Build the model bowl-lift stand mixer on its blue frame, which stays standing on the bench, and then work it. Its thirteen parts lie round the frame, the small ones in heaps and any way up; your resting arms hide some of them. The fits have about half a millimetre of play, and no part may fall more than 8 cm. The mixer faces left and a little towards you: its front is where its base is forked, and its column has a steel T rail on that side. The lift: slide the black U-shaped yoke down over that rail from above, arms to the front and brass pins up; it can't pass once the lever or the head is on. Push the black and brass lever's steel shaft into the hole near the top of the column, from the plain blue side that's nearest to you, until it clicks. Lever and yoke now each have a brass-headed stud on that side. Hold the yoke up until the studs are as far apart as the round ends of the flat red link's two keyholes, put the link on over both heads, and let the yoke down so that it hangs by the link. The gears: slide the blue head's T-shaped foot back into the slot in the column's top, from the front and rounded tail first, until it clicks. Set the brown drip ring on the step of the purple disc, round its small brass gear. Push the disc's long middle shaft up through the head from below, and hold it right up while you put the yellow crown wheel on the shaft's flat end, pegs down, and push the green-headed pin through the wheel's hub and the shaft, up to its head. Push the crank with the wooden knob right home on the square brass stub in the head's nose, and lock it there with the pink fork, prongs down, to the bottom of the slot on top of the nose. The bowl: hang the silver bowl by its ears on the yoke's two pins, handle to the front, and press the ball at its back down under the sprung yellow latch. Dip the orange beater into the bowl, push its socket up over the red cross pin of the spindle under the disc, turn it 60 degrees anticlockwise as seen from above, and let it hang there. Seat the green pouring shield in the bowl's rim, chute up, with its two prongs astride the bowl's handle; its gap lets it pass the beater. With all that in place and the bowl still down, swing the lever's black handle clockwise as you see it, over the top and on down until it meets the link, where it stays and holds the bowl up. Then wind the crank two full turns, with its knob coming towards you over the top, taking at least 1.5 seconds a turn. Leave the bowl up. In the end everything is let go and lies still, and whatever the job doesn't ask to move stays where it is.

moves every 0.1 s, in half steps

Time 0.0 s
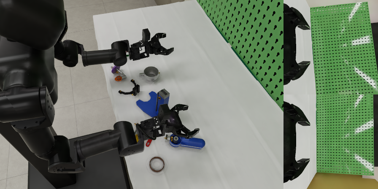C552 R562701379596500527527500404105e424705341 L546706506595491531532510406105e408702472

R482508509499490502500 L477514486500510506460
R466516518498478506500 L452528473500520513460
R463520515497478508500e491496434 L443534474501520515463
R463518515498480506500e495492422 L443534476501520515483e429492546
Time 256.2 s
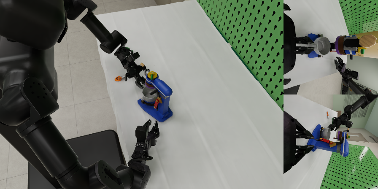C552 R517744399531517593595486471021e461680306 L505746454552549430420500440010e415663516

L506502496
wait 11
L501500498
hold
L502500501500502500490
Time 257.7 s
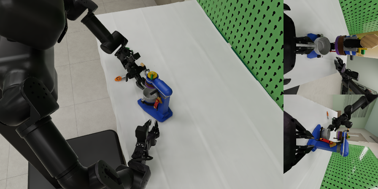C552 R517744399531517593595486471021e461680306 L506747454552549430420500440010e416664516

L502504501
L501506498
L499508497
L496510499
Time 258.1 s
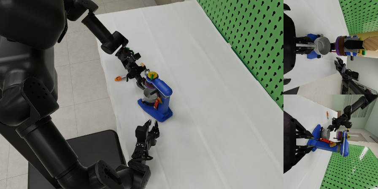C552 R517744399531517593595486471021e461680306 L507747454552549430420500440010e417664515

L496508499
L496508499
L496508499
L496508501
L496508501
L496508501
L496506501
L496506501
L496506501
L496506499
L496506499
L496504501
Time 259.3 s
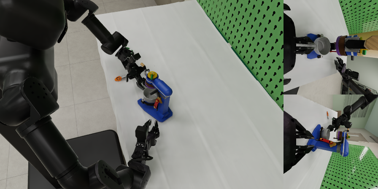C552 R517744399531517593595486471021e461680306 L506748454552549430420500440010e417665515

L497504501
hold
hold
hold
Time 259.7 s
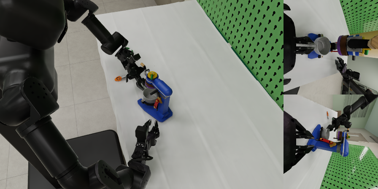C552 R517744399531517593595486471021e461680306 L506748454552550430420500440010e417665515

hold
L501490498
L501482498
L503484499
L504490499
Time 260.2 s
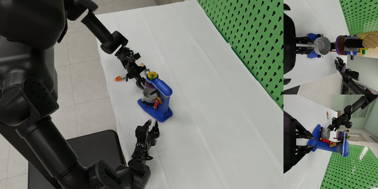C552 R517744399531517593595486471021e461680306 L506747454552550430420499440010e416664516

L502494501
L502496501
L503494499
L503494499
L503496499
hold
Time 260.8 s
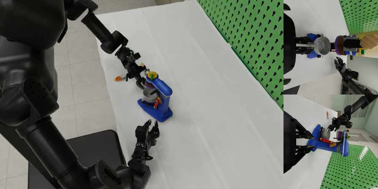C552 R517744399531517593595486471021e461680306 L506747454552550430420500440010e416664516

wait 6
L499500502501500503490
hold
hold
hold
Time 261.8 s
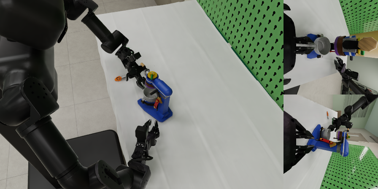C552 R517744399531517593595486471021e461680306 L506746454551550430420499440010e416663516

hold
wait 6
L500502500
L502504501
L502504501
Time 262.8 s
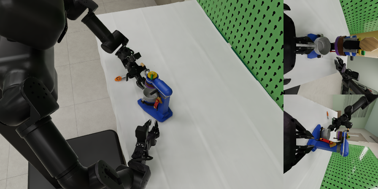C552 R517744399531517593595486471021e461680306 L506747454551550430420499440010e416663516

L500506500
L498508499
L498510499
L499510497
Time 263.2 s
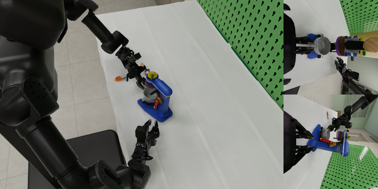C552 R517744399531517593595486471021e461680306 L506747454551550430420499440010e417664515

L498508499
L500506500
L500506500
L500504500
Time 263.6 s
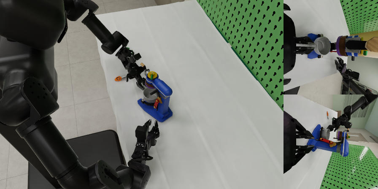C552 R517744399531517593595486471021e461680306 L506748454551550430420499440010e417664515

L500504500
L500504500
hold
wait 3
L500500500500500500518
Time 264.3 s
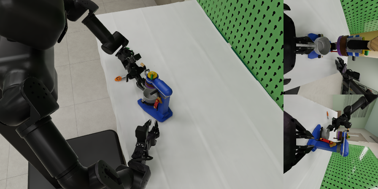C552 R517744399531517593595486471021e461680306 L506748454551550430420499440011e417664515

L500500500500500500518
L500498500500500500515
hold
hold
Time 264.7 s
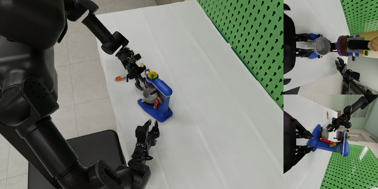C552 R517744399531517593595486471021e461680306 L506748454551550430420499440027e417664515

hold
hold
L489490513
L479480529
L467468548
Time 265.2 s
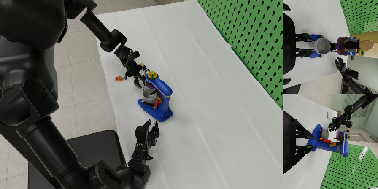C552 R517744399531517593595486471021e461680306 L503745458551550430420499440027e414662517

L460460556
L474474538
L491492514
L497500497
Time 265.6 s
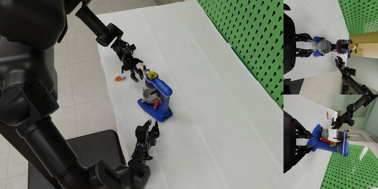C552 R517744399531517593595486471021e461680305 L500741464551550431420499440027e408658521

hold
hold
R487492506497516503478 L491492508501502485500
R473486510495530509478 L486484516502502469500
R457478515498530512489 L479492529505500468500
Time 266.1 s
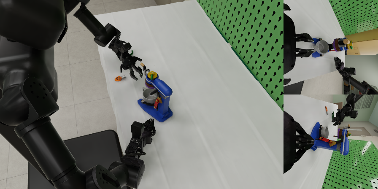C552 R515743400545520587589488457000e460677301 L498738465557543430420512442027e406659521

R458478513498532512500 L478494526505500468500
R458482517497532514500 L481490525505498468500
R461482521497530514500 L481490525505498468500
R473480531496530511500 L480488527503500467500
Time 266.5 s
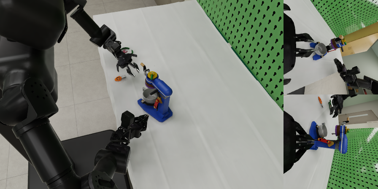C552 R508739403563527573576494436000e458675297 L495734470566528431426535443027e403661520

R481482542496532511500 L481490525503500467500
R492478561498532512500 L483492524505500466500
R501476570500532513500 L483490524505500466500
R509474573501530511500e505544565 L486490523504500470500
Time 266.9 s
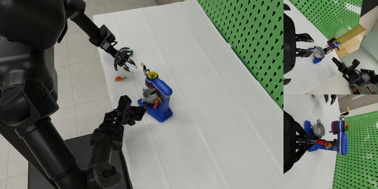C552 R508736414576536554559497419000e460680305 L491730474571513431437554445027e404666518

R511476565499524508500e503540565 L489492520502500475500
R508484551500520506500 L493494514503498480500
R503492528501510504500 L497498509501498490500
R503496522499508504500 L501500504
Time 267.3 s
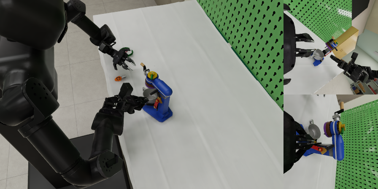C552 R509733422581539544548499412000e461686316 L490729477572505431444562446027e405669516

R507496522497512503500
R507490528501510503500
R507492522501508503500
R506496515499508502500
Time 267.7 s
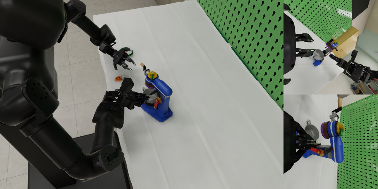C552 R510732427583541538542499409000e461688322 L490729477572505431444562445027e405670516

R506494515499506502500
R506496515499506502500
R508494513499508502500
R504496512
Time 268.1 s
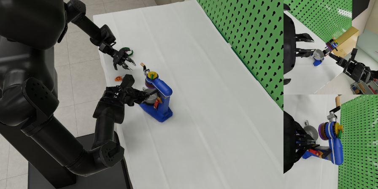C552 R511732429584543534538500408000e461690326 L490729477572505431444562445027e405670516

R504496506
R504498499
R504498499
R504498499
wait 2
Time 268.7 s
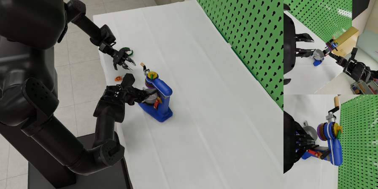C552 R511731430584543534538500407000e461690327 L490729477572505431444562445027e405670516

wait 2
R517512506
R534526512
R542528514
R540528514498502499500
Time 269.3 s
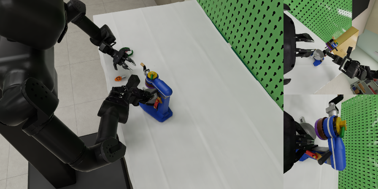C552 R518736432584543533538499407000e462690330 L490729477572505431444562445027e405670516

R526526509
R513524505
R504520501
R497518501
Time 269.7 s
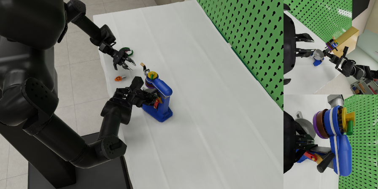C552 R521740433584543533537498407000e462691333 L490729477572505431444562445027e405670516

R495514502
R493516502
R493514502
R493512502
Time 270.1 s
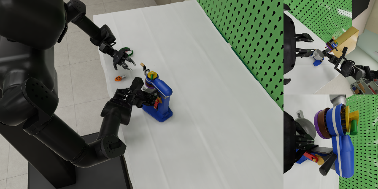C552 R521742433585542533536499407000e461691334 L490729477572505431444562445027e405670516

R492500499
R492488499
R481468494
R474452491
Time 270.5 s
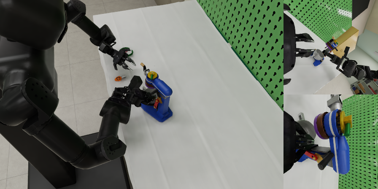C552 R519738432584543532536498407000e461691331 L490729477572505431444562445027e405670516

R453450484e490500463
R434452477e479504457
R452478486
R482496496
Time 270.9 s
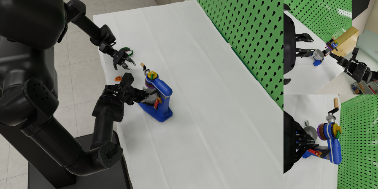C552 R510730429584543533537499407000e460691326 L490729477572505431444562445027e405670516

hold
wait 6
L500512519507498504500
L500522536514498509500
L502522543516496510500
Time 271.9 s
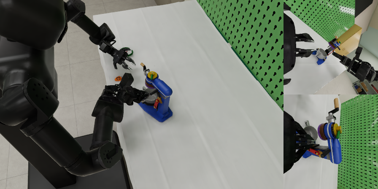C552 R510730429584543533537499407000e459691326 L490732481573512432441563448027e405668517

L504510527509498505500
L502506518507500504500
L502508520507498504500
L501508522507498504500
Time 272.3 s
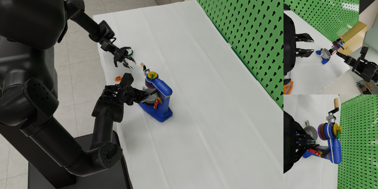C552 R510730429584543533537499407000e459691326 L490734485573518434440563451027e404667518

L501508515507500504500
L503506516506498502500
L503504516506498502500
L501506515505498504500
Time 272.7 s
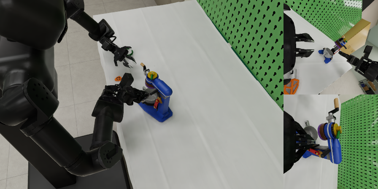C552 R510730429584543533537499407000e459691326 L490736488573523435438563453027e404666518

L502504513505498504500
L502502507
hold
hold
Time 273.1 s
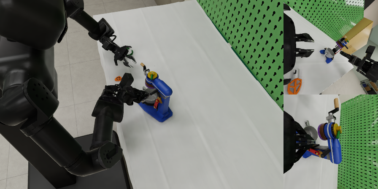C552 R510730429584543533537499407000e459690324 L491736489573525436438563454027e404665519

hold
R490510486508486503500 L496502501510514501507
R481518470514474507500 L490508499522526503507
R476528452513472511500 L497504503525528502505
R475526456513472511500 L497502503524528504500
